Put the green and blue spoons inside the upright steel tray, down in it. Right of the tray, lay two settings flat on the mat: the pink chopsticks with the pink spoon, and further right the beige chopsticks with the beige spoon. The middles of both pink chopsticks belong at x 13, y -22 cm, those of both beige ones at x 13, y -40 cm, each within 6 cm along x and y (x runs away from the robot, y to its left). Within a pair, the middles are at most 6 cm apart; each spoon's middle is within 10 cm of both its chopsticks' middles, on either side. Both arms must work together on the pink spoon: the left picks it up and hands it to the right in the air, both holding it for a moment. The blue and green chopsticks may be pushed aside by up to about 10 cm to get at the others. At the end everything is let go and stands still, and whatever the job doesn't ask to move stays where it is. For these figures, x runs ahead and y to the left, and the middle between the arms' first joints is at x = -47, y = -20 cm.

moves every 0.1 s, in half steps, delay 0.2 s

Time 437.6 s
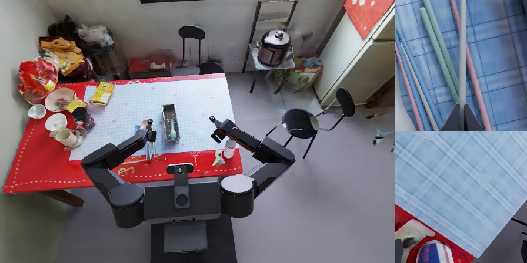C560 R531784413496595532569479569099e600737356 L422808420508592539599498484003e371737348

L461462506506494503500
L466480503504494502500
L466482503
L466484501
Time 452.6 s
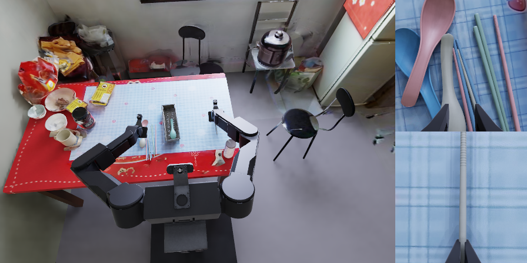C560 R524814460495591542600501509003e560731384 L409799421505590543600498493022e364732342

L487514493
L489510493
L489510493
L489510493
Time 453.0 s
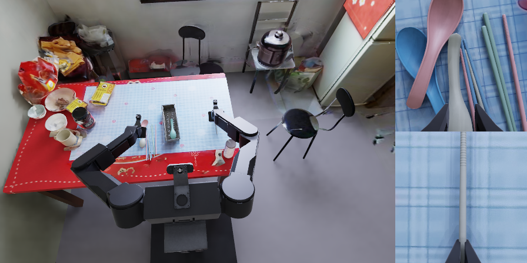C560 R524814460495591542600501509003e560731384 L407800422504590543600498494022e364732341

L489510493
L488508495
L490506497
L492502497
L494502497
L494500497
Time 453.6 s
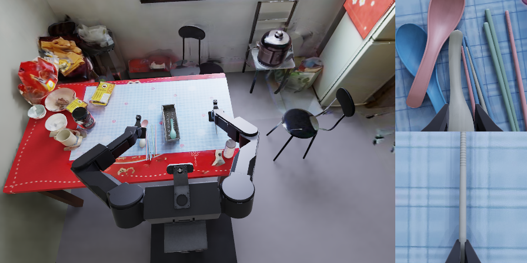C560 R524814460495591542600501509003e560731384 L407801421504591542600498494022e364733341

L496500500
hold
R500500500500500500514 L495526508
R500500500500500500512 L491552515
R500500500500500500509 L491562515
L512552519
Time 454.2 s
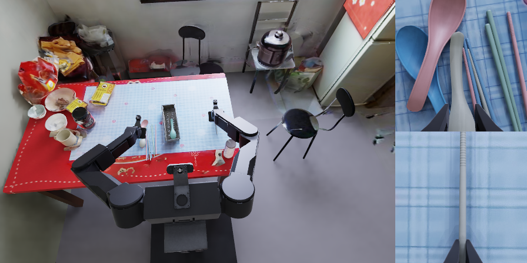C560 R524814460495591542600501509009e560731384 L405804422504590543600499494022e364733341

L526530521
L523528514
R500470500 L522528506
R498440498 L520530500
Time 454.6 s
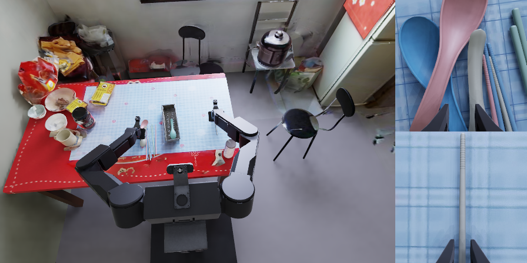C560 R524814460495591542600501509013e561731384 L402810425502590544600500495022e367736343

R488414501 L520530496
R493420511 L521530494
R490436503504486502531 L521532492494502499500
R481448486500474502531 L521534492494502499500
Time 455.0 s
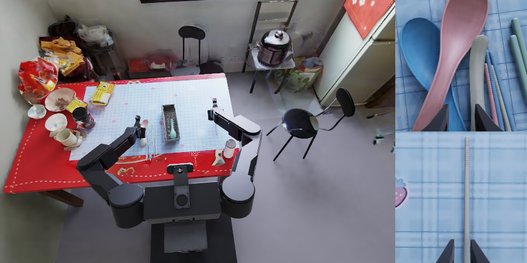C560 R523806459496591541600500509013e563727384 L402810427502589545600500495022e367736344

R479448484502466500518 L521534492494502499495
R479448488504462500500 L521534490492502499495
R480460482502462500500 L521534488492502499492
R482466478502462500500 L523532488492502499493
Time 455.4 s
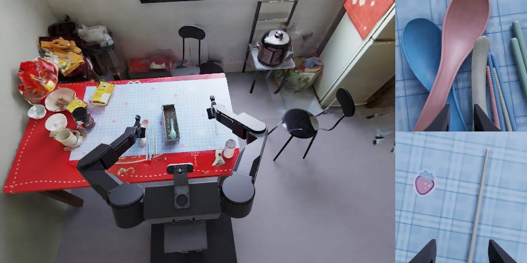C560 R519799457487591540596501528043e568721384 L402810428502589546600501495018e368736344

R482464480502462500500 L525532488492502497494
R482460482502462500500 L529532487494502497495
R480460482504462500500 L531532487494504497495
R482460482504464500500 L534532485492506497500
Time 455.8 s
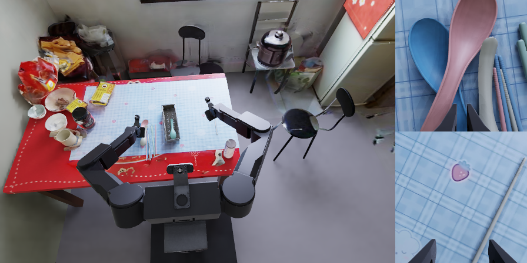C560 R514795451476591534584501555043e572717383 L401810428500589546600501496006e368736344

R484462482502464500500 L538532483492506497500
R483462484502464500500 L536532483492504497500
R485462487502464500500 L538532483492506497500
R487464487504466500500 L536530483492506497500
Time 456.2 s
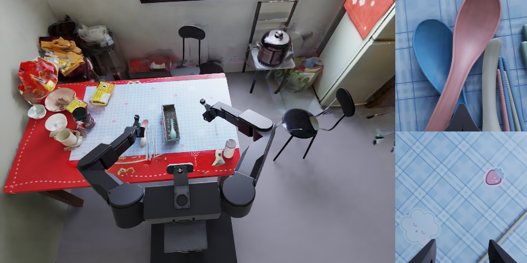C560 R508791446466591526564502577043e573713383 L400810429500589546600502497000e368736344

R489464491504468498500 L536518483492506497500
R485464491504466498500 L536506483492506497500
R486462495504468500500 L536482485494506495500
R484466497504472500500 L531464489496506496500
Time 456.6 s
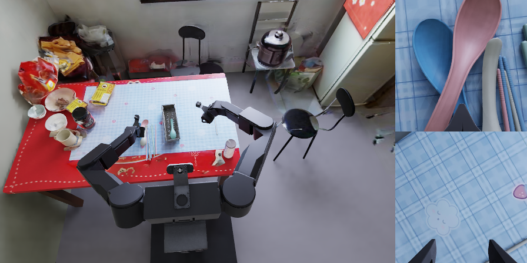C560 R505787439461591515540502592043e573710383 L400810428500589545600502497000e368736344

R486472501504478500500 L520450498
R488474501502484500500 L512450505
R495476506504490498500 L499450508
R495478506504490500500 L489458505
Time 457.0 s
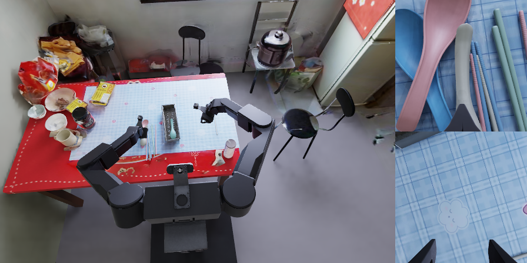C560 R502783436458590507521503598043e571708384 L407808425503591541600499493000e368736345

R494478503504490500500 L484464502
R495480508504494498500 L482466502
R493480505504494500500 L484466502
R493480505504494500500 L486466503
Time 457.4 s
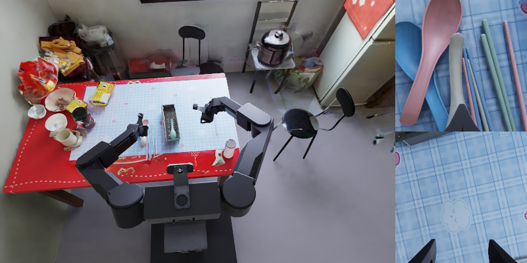C560 R501782435458591504513502599043e569707385 L408803425504591541600499492000e367733345

R496480504502492500500 L486466503
R495480508504494500500 L486470505
R497482512 L486476503
R499484510 L484480502
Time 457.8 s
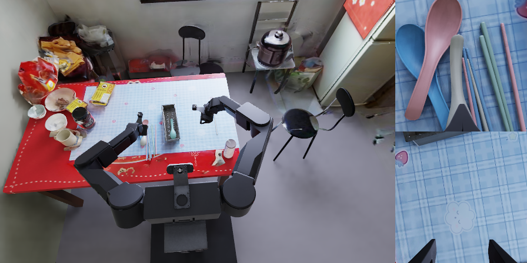C560 R500781434457590501508502600043e569706385 L408800425504591541600499492000e366732345

R499484508 L484482502
R499484508 L484482502
R499484508 L482482502
R499486506 L486486503
R500494502 L496492502
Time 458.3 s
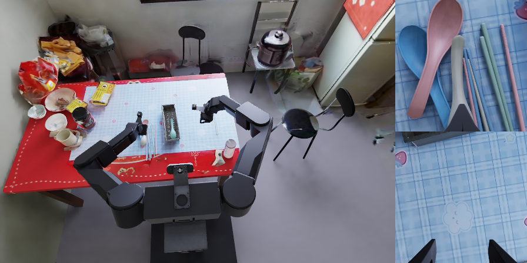C560 R500780435457590502508501600043e568706385 L407799425504591541600499493000e366731345

L502494502
L500496502
hold
hold
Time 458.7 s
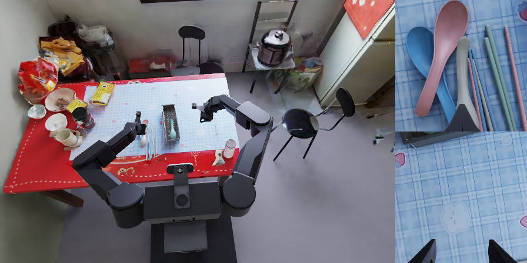C560 R500779435457590503508500600043e568705385 L406798425503591542600499493000e365731344

hold
L500516498500500500523
L502534496500500500523
L503550494498498502514
L507558491
L513550491
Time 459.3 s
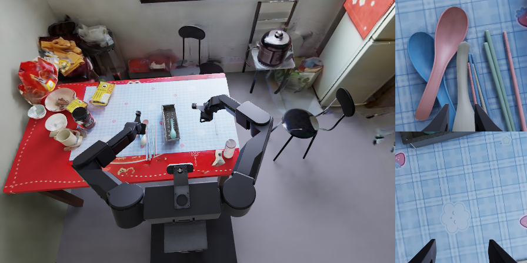C560 R500779435457590503508500600043e568705385 L406798426503590544600499494022e365731344

L516540500
L523538508
L528542507
L538540504496506498500
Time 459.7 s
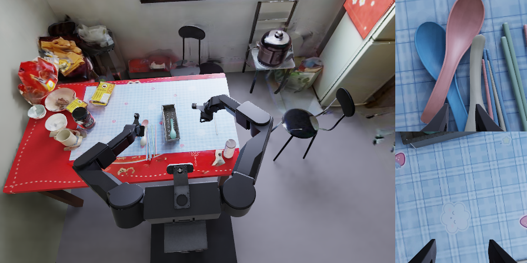C560 R500779435457590503508500600043e568705385 L402803426501590544600500497023e365733343

L542536504496506498500
L538536506496504498500
L540536504496506498500
L540534502496506498500
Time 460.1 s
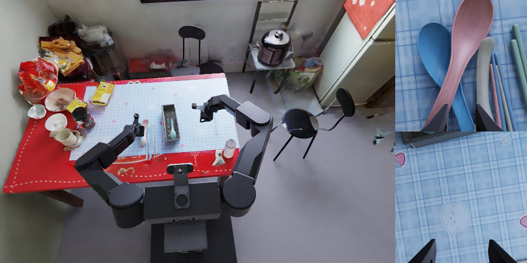C560 R500779435457590503508500600043e568705385 L401806427501590544600501497023e366734344

L538532502496506498500
L540530500496506498500
L540530500
L542526500496506500500
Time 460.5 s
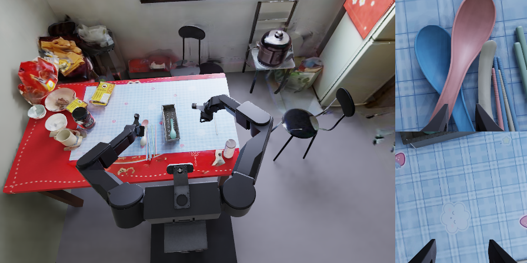C560 R500779435457590503508500600043e568705385 L401808428501590544600500497023e367735345

L540524498496506500500
L542524498496506498500
L540522498498506498500
L540522498498506498500
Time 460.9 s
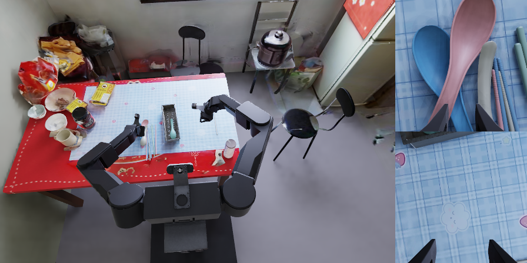C560 R500779435457590503508500600043e568705385 L401809429501590544600500497023e368736345

L533520495496504498500
L514512497
L502504500
hold
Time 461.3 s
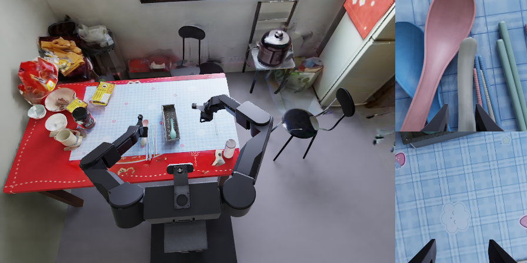C560 R500779435457590503508500600043e568705385 L406811428503590542600499494023e370737346

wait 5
L504504500
L504506500
L502508500
L500508500
L498508500
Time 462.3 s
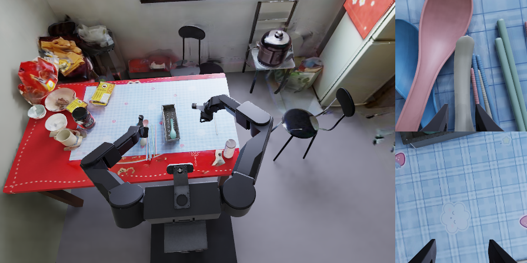C560 R500779435457590503508500600043e568705385 L407812428503591542600499494023e370738347

L498508500
L498510498
L498512498
L498514496
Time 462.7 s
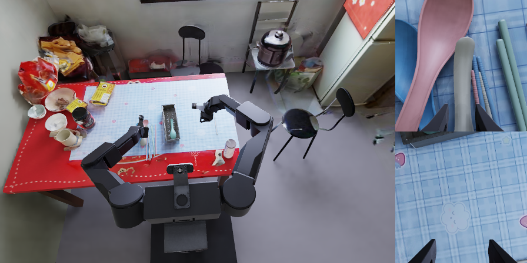C560 R500779435457590503508500600043e568705385 L407813429503590543600499495023e371738347

L497516494
L495514493
L493512493
L493512493498500502495
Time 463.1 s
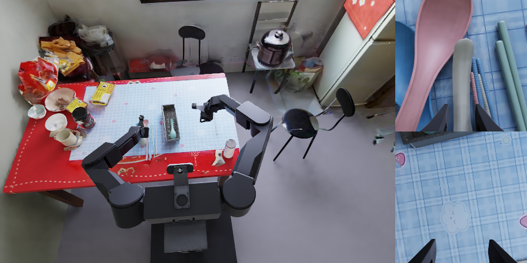C560 R500779435457590503508500600044e568705385 L407814429503590543600499495023e371738347

L493512493498500502495
L493512493498498502492
L491512493498498502492
L495510493498500502493
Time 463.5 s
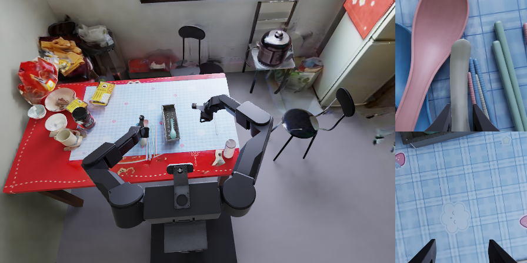C560 R500779435457590503508500600044e568705385 L407814429504590543600498494017e371739347

L497508494498500502494
L497508494498500502495
L497508494498500500495
L497496494498500500506
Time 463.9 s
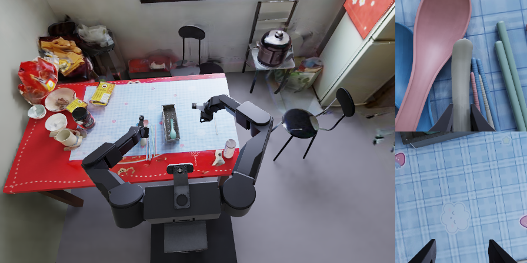C560 R500779435457590503508500600044e568705385 L407814429504590544600499494014e371739347

L495482493
L496454496
L494426499
L497400508506502501500
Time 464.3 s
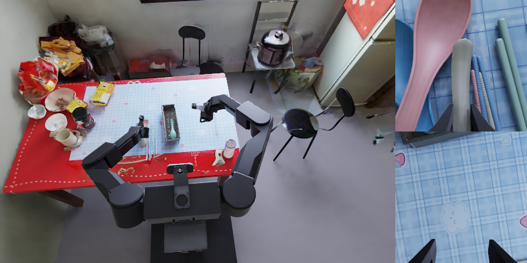C560 R500779435457590503508500600044e568705385 L407814428503591541600499494014e371738347

L481378514510500501500
L469408513510498501500
L469448509508496501500
L473468506506496501500
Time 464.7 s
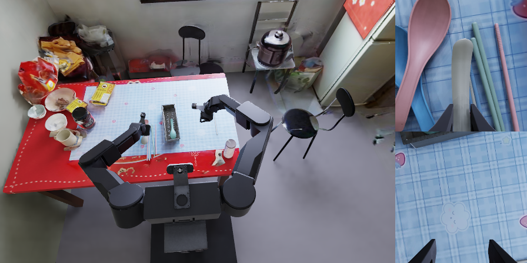C560 R500779435457590503508500600044e568705385 L411803427504592539600499492014e370734348

L473470506
L476472504
L476470504
L478478504
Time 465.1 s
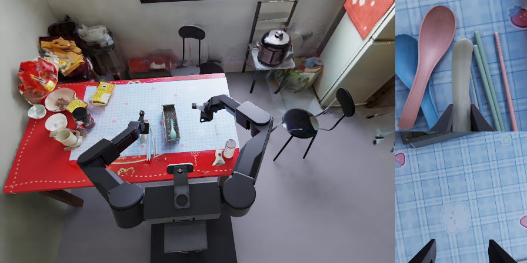C560 R500779435457590503508500600044e568705385 L410800428504591540600499492014e369732348

L486484505
L494490503
L498492504
L496494504
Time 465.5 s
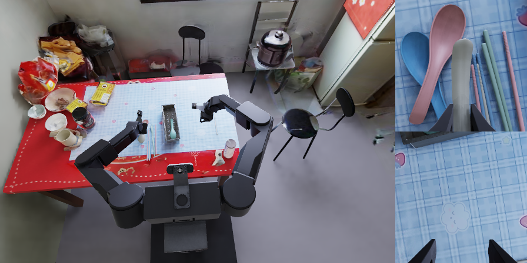C560 R500779435457590503508500600044e568705385 L407799427503591541600500493014e367731346

L498494504
L498496502
hold
hold
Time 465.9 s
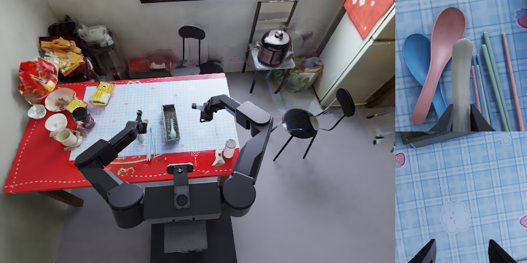C560 R500779435457590503508500600044e568705385 L407798428503591542600500494014e367731346

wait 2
L524498500498516498500
L548496502496534496500
L554494505496536498500
L556500505494536497500
L564510504492538497500
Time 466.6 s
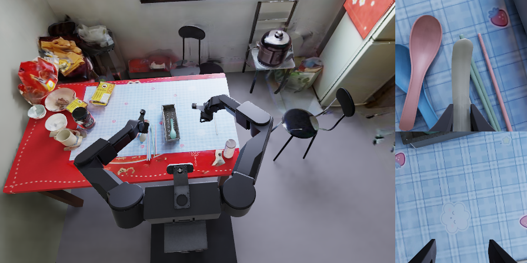C560 R500779435457590503508500600044e568705385 L413796428512591541598497478014e367730347

L566510506492536497500
L586508508494538495500
L598506509495542493500
L594508507492542495500
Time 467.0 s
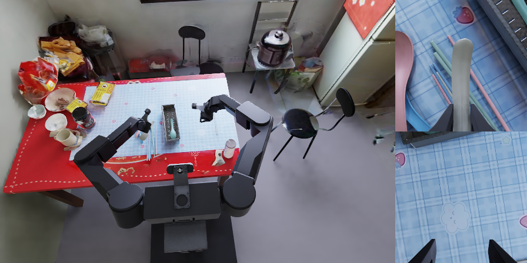C560 R500779435457590503508500600044e568705385 L420794428522592533589495455014e368727349

L583506510492538495500
L585506510494540495500
L586506508494540497500
L586508508494540497500
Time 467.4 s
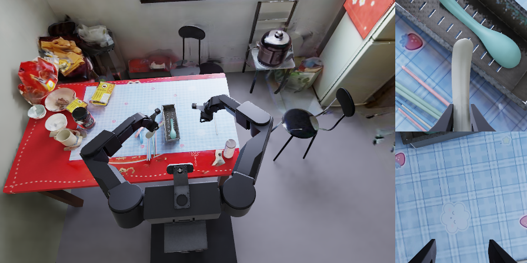C560 R500779435457590503508500600044e568705385 L433793428535591522572489431014e375726356

L588504508494540495500
L583506510494538495500
L585504510494538497500
R473502487508492505495 L579506509494534499500
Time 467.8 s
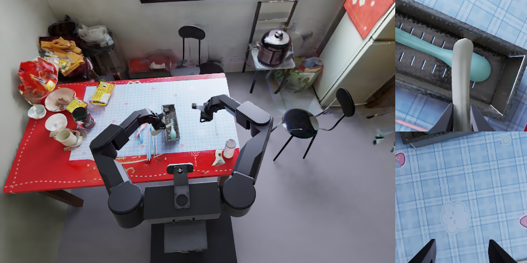C560 R500779435457590503508500600044e568705385 L445793428542590508548485414014e384725364

R444504477517484508495 L575504509496530498500
R435504462515480509500 L562506506496524498500
R431504459513480511500 L558506505496522500500
R439514462511482509500 L558506503496522500500
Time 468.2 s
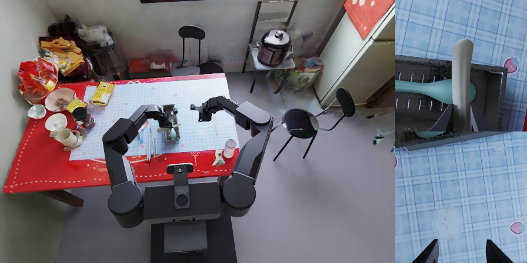C560 R496779436456589510503491600039e568705385 L455792429545589495526481405014e397724372

R443520461507484507500 L562502506498522500500
R451516465505486507500 L554504503498518500500
R468510475503490506500 L540506504498510502500
R477516484 L530506501
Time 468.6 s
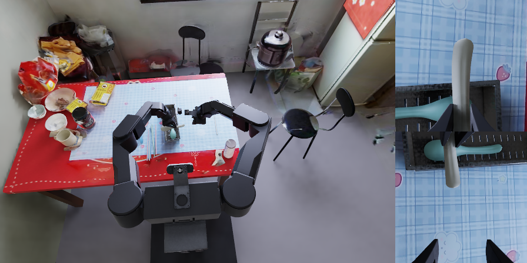C560 R487780432451586514494481598039e567707386 L461792429546588487512479403014e407723376

R481524488 L528506499
R479526490 L531504495
R481526490 L531504495
R486524495 L533504495500506502500
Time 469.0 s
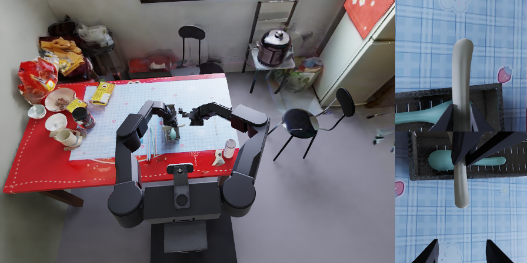C560 R483781430449585514491479597039e566708386 L462792430546588486511479403014e411723378

R490526497 L526502496
R490526497 L514500497
R490522495
R494518495
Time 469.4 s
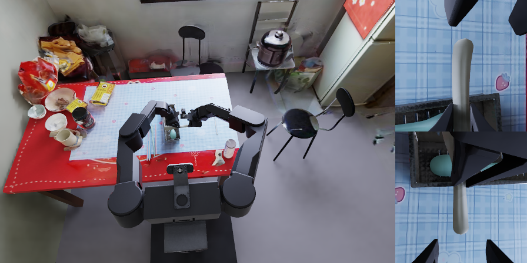C560 R480783429448584513490479597039e564710387 L466792429545588485509478403014e414723378

R498514496
R498514496
R498514496
R498514496
R498512496
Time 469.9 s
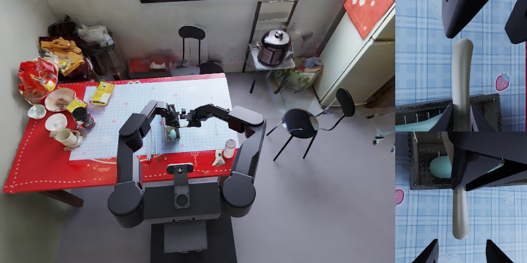C560 R480784429448584513490479597039e563710387 L466792429545588485509478403014e414723378

R498504498
hold
hold
R487512505
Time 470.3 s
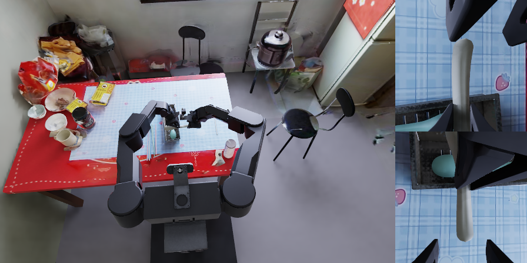C560 R480786429448585512490480597039e562712387 L466792429545588485509478403014e414723378

R479522506
R480520504
R488518503
R495516506
R496520504
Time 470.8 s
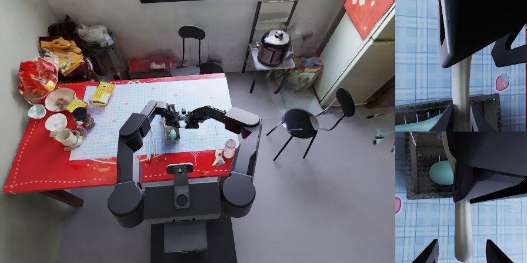C560 R476789429448584512490480597039e559714388 L466792429545588485509478403014e414723378

R498514500
R498512500
R498514502
R494518499
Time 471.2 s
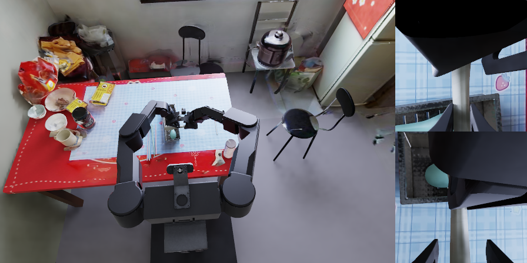C560 R474791430447584513491479597039e557715389 L466792429545588485509478403014e414723378

R494520497
R500514498
R504510498
R506506501500500498495
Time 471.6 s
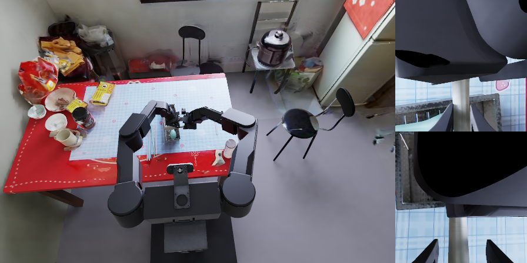C560 R473793431447584513491479597039e555716389 L466792429545588485509478403014e414723378

R506506499500500498495
R506506499500500498492
R504506496498500498492
R504504498498500498492
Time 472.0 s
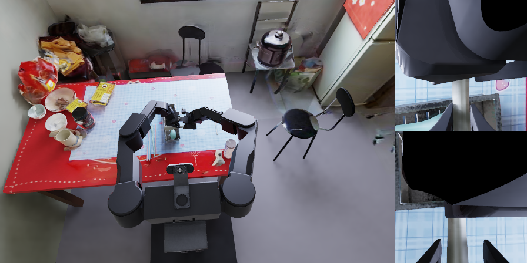C560 R473793431447584513491479597033e555716389 L466792429545588485509478403014e414723378

R502502500500500500492
R500500500500500500492
R500500498500500500492
R500500498500500500492
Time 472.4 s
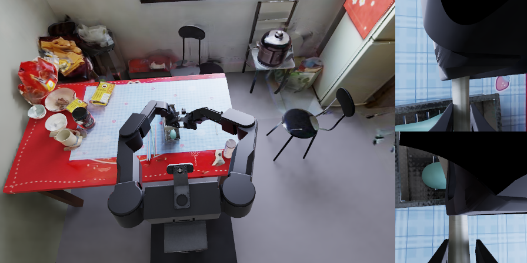C560 R473794431448584513491479597020e555716389 L466792429545588485509479403014e414723378

R500500498500500500493
R500500500500500500495
R500498500500500500495
R502500500500500500506
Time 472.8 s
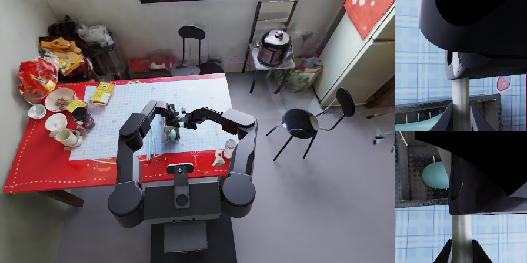C560 R473794431448584513491479597016e555716389 L466792430545588485510479403014e414722378

hold
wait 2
L500502500500500500514
L500502500500500500514
L500502500500500500509
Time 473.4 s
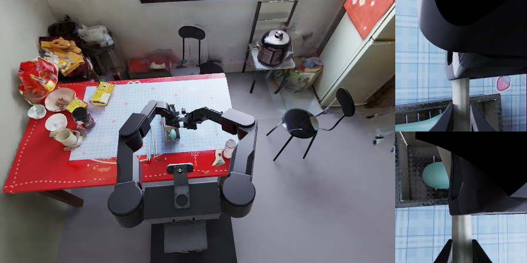C560 R473794431448584513491479597016e555716389 L466792430545588485509479403016e414722378

hold
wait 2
L478482502500498500505
L453464504500494500505
L443454507502494500500
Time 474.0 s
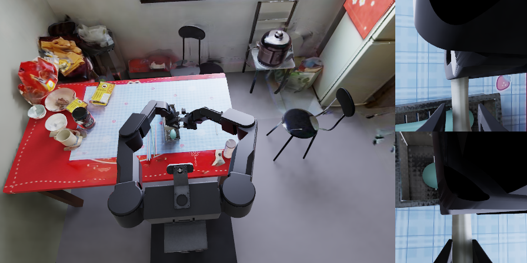C560 R473794431448584513491479597016e555716389 L466792429544588485509479403028e413722378

R528500505500506500500 L413472510506480505500
R555502509498514500500 L409494504508466505500
R550504507498510500500 L439498488504482500500
R533506507498518502500 L445500483502484500500
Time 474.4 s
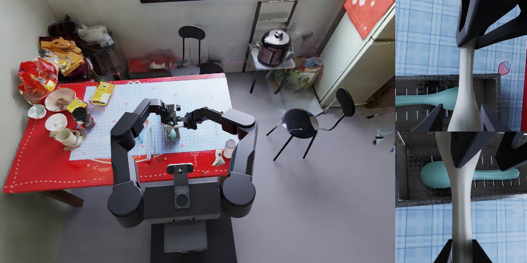C560 R475794432448584514493479598016e556716389 L456786432544590492520481404031e404719376

R516506503496530504500 L447506489504472500500
R501504488495516506500 L447504485504480500500
R503500490495516508500 L431504487504478502500
R519498510497530506500 L434500494506470501500
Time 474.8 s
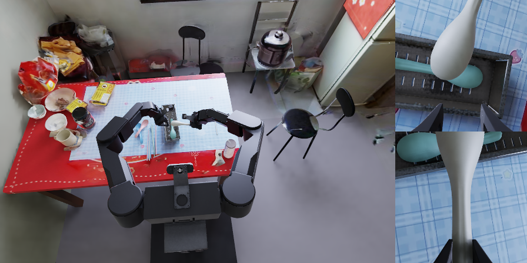C560 R483796434451585521509481598016e562718386 L446787430542591501535484408031e390719369

R516498503498520504500 L449498487504480498500
R511502495495518506500 L437504486502478502500
R510498503495528506500 L434502494506470503500
R510500499497520506500 L447498491504480500500
